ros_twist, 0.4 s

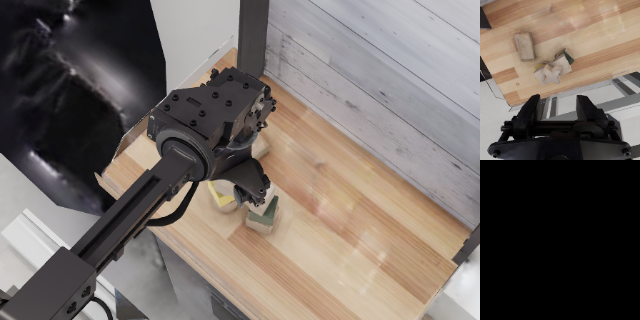R 229 40 161, 2 0 -100, -31 -95 0, 47. Camera 9 -165 877, 30 27 -92, 67 -74 0

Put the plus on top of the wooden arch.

finished: true
